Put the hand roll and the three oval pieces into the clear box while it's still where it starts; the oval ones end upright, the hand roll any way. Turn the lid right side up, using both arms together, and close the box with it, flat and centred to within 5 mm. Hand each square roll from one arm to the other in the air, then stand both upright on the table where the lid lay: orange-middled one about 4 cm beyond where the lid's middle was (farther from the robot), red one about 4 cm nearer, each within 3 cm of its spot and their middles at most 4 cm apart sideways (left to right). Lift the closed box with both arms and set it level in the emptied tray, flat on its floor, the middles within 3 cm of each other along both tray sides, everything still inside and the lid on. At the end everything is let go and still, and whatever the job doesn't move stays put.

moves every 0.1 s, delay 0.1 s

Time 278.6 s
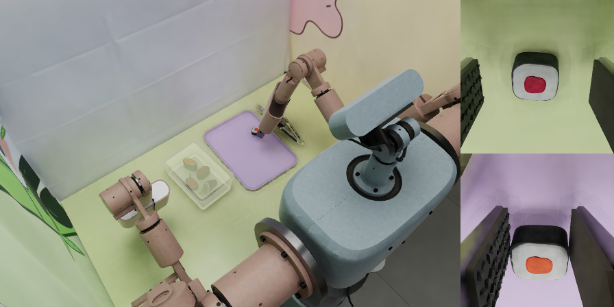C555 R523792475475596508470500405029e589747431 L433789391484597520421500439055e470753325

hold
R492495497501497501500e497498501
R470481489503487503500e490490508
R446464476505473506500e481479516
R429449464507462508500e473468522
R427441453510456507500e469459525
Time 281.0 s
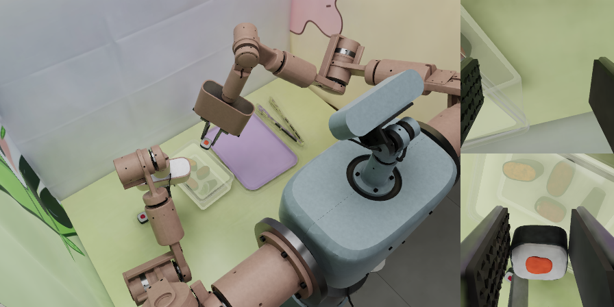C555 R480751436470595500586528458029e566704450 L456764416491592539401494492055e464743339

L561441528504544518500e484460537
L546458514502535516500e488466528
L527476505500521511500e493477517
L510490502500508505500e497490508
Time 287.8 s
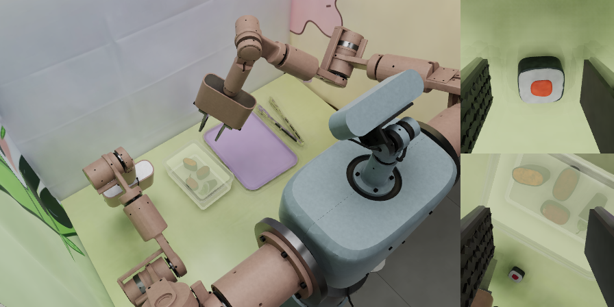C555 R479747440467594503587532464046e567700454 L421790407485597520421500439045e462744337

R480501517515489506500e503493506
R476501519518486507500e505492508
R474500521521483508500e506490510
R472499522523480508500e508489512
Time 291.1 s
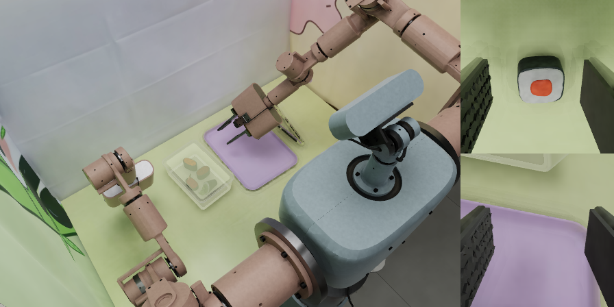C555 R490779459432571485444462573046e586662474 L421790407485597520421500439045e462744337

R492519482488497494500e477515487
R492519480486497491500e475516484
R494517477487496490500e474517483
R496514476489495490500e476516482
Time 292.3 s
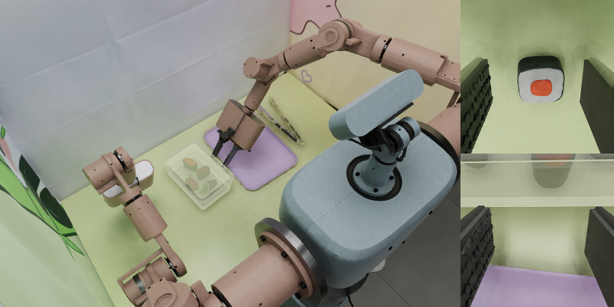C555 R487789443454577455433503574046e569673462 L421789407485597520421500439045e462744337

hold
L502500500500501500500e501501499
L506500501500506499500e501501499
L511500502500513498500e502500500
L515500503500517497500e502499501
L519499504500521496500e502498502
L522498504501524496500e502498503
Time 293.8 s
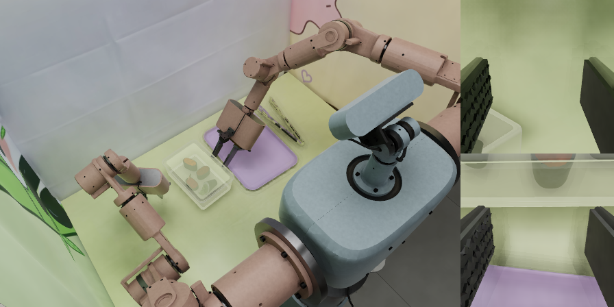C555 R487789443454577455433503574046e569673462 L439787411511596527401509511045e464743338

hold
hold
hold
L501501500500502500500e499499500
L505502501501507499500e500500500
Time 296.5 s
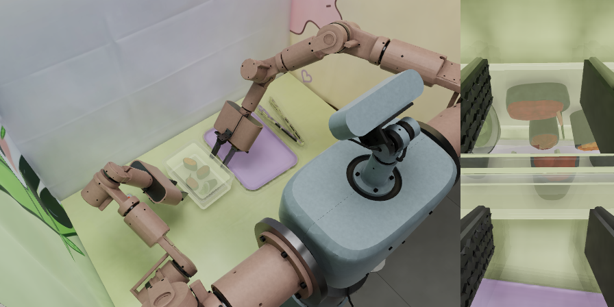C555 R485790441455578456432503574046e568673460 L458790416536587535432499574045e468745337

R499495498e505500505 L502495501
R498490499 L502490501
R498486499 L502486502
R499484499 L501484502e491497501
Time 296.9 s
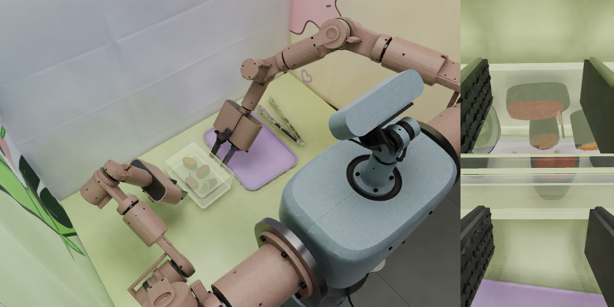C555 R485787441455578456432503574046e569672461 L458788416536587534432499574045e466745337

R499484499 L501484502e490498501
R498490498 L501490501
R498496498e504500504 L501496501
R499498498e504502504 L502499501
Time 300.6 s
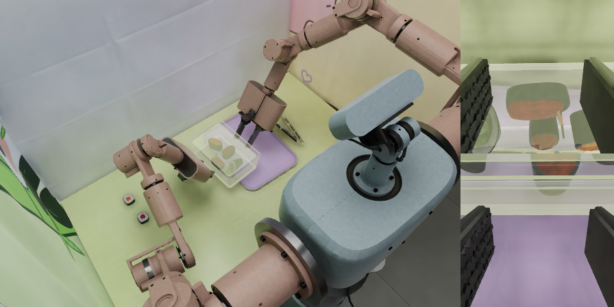C555 R507783458461583461433503574046e583661472 L479785433537586535432499574045e468741343

R510499507501500499500 L514498510
R507499505 L511498508
R507499505 L511498508e495498501
R509499506500500499500 L512498509501500499500e494498502
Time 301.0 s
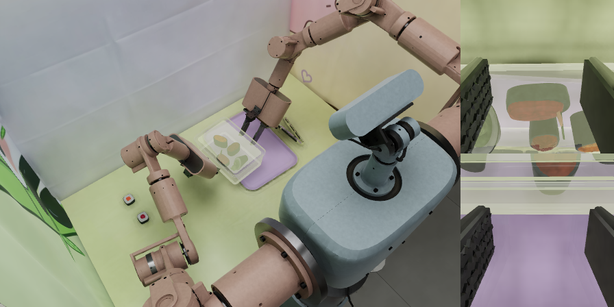C555 R511783462462584462432502573046e585660473 L484785436537586535432499573045e470739344

R511499507 L512498510
R510499506500501499500 L513499510
R511500507501501499500 L514498511
R507499505 L511498508
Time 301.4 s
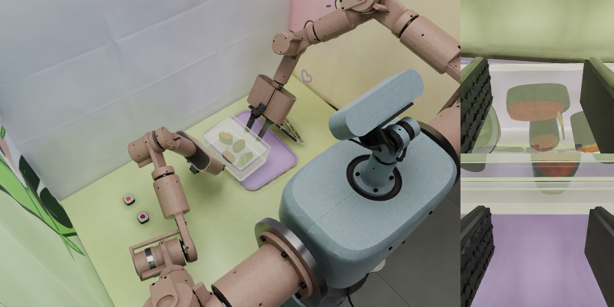C555 R516783465463585463433503574046e588659474 L488785439537586535433499574045e469738346

R507499505 L511498508e495497503
R509499506500500499500 L512498509e494496503
R511499507 L512498510
R510499507501500499500 L513498510501501499500
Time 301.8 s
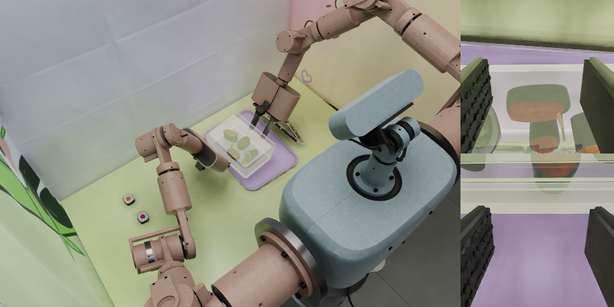C555 R520783468464586464432503574046e590658476 L492785442537586535432499574045e469736347

R511500507 L514498510
R507499504 L510498508
R505503503500500499500 L509501506e496498502
R505506503 L508504506e494499501
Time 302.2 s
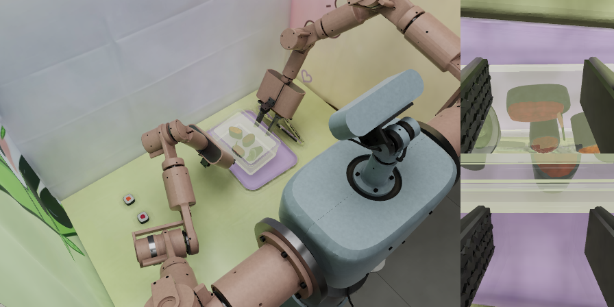C555 R523783471465587465433503574046e592657477 L496786445538586535433499574045e470735349

R504506503 L507505506
R504506502 L506505505
R502504501 L505502504
R500504499 L503503502
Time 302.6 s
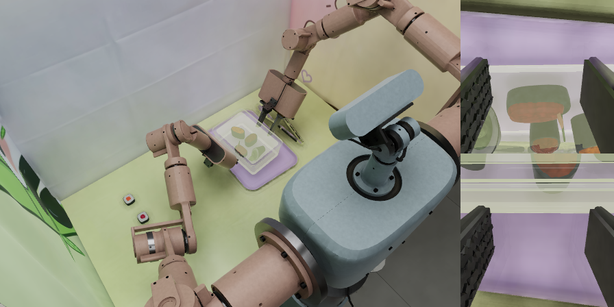C555 R525785472466587465433503574046e592659477 L498788447538586535433499574045e469734349

R499505499 L502504501
R499506498 L502505501e492502498
R499506498 L502504501e491502498
R499505498 L500503501
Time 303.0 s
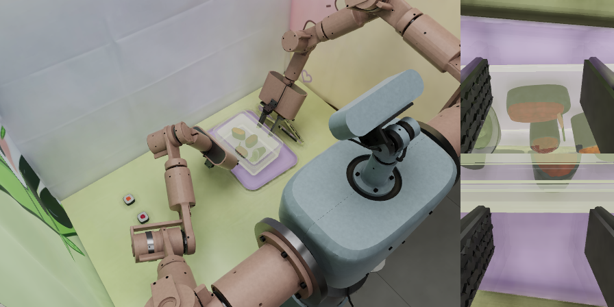C555 R526788473466587465433503574046e592660478 L498790447538586535433499574045e469735349

R498504497 L501503502
R499501499 L500501500
R501500500 L499500499
R501500500 L499499498
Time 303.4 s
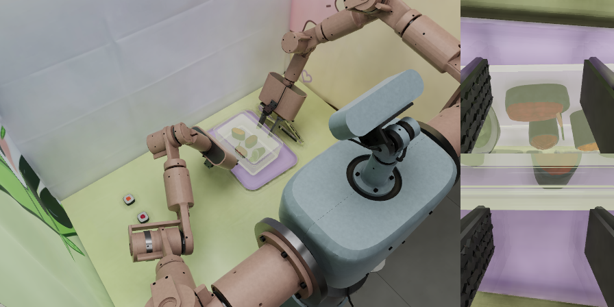C555 R525789473466587465433503574046e592662478 L498790447538585536433499574045e467735349

R501499500 L498499498e491502497
R502499500 L498500498e489501497
R502500501 L497500499
R502500502 L497500499
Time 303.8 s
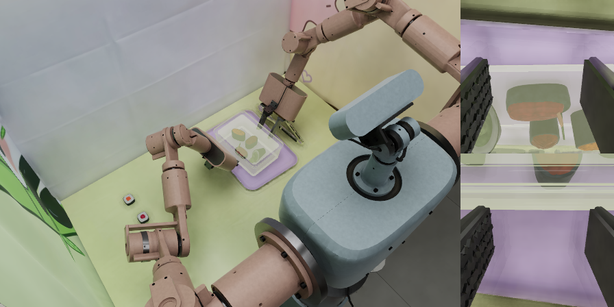C555 R526789472465587465432503574046e593662478 L498790446539585536433499574045e465735348

R501500502 L498499499
R502499502 L498499498
R502499501 L498500498
R502499502 L498500498
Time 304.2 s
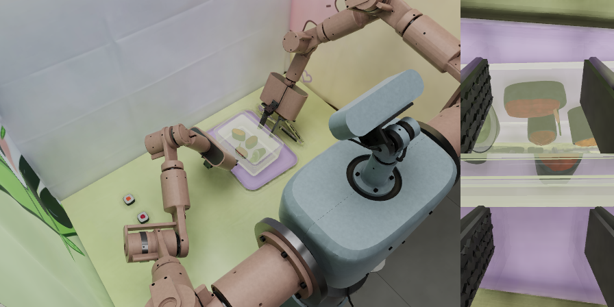C555 R527789473465587464433504574046e593662478 L497789446539585537433499574045e464735348

R501499502 L498500498e492501497
R502500502 L498500498e491500498
R502500502 L496500498
R502499502 L497499499
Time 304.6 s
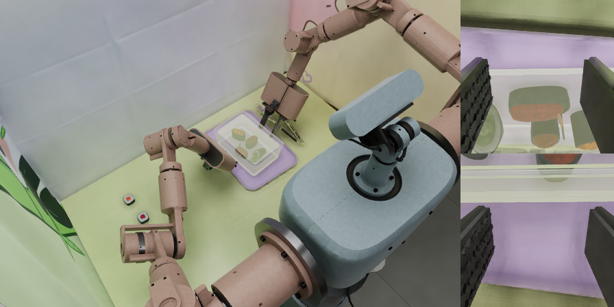C555 R527789473466587464433504574046e594662479 L496790445539585536433499574045e462736347

hold
hold
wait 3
R504497504501499498500e497495498
R514487513501497496500e493487494
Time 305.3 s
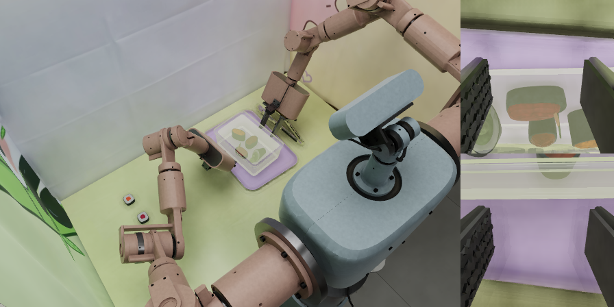C555 R528788473467587464432504574046e593660478 L496790445539585536433499574045e462736347

R522474523502494495500e490478490
R521462528503493495500e489473488
R515458525502493496500e489475487
R507468517502495498500e492483491
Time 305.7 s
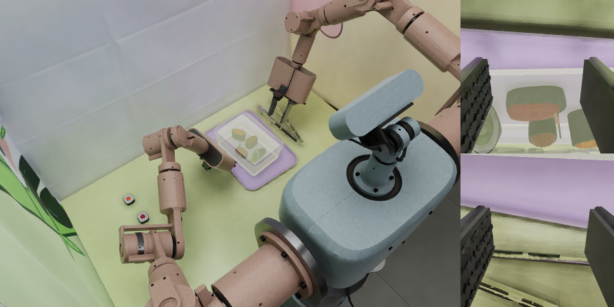C555 R537775483476590463426507567046e590653475 L496790445539585536433499574045e462736347

R502486507e497493496
R500497501
hold
hold
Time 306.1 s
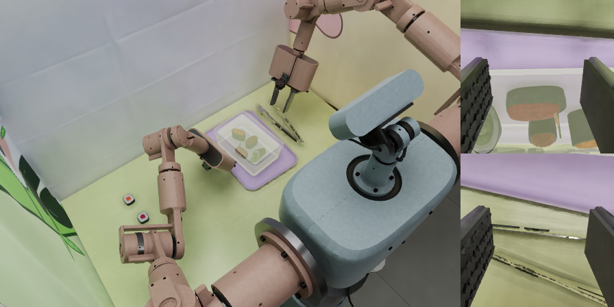C555 R537771485477591464425507566046e589649473 L496790445539585536433499574045e461735347

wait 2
L481490501499497502500e495496502
L439465502496489506500e484484508
L407443500495481508500e475473513
L420448498496483507500e478476511
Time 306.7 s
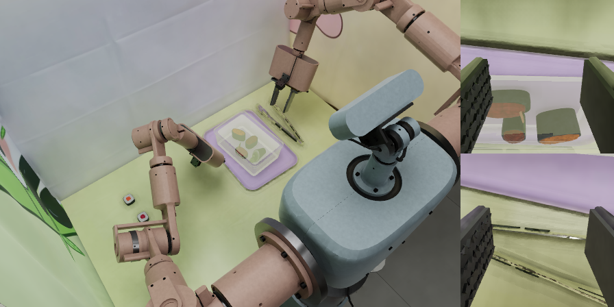C555 R537771485477591464425507566046e589649473 L476778445528589536423498564045e458731349

L462474498498492504500e490487505
L491493500
hold
hold
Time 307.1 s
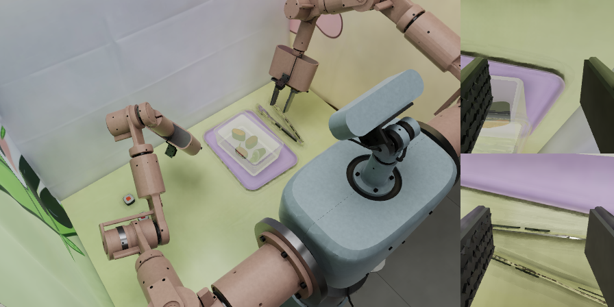C555 R537771485477591464425507566046e589649473 L465771444522590537418496558045e454727351

hold
hold
hold
hold
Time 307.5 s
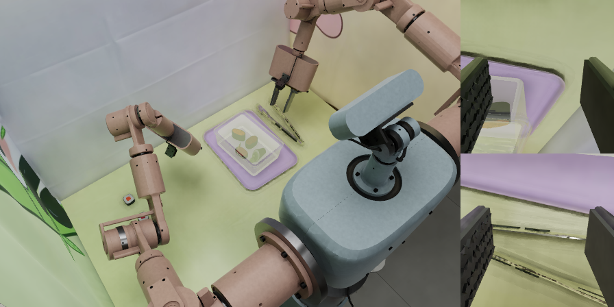C555 R537771485477591464425507566046e589649473 L465771444522590537418496558045e454727351

hold
hold
hold
hold
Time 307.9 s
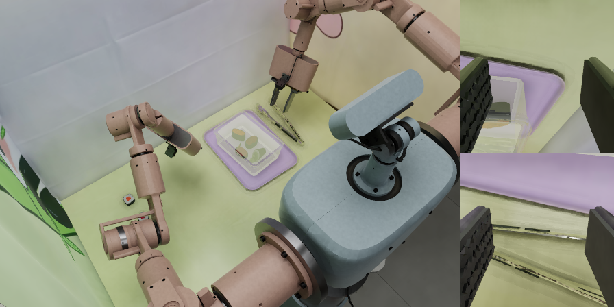C555 R537771485477591464425507566046e589649473 L465771444522590537418496558045e454727351

hold
hold
hold
hold
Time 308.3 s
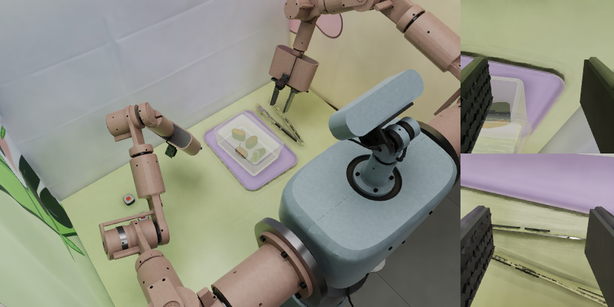C555 R537771485477591464425507566046e589649473 L465771444522590537418496558045e454727351

done
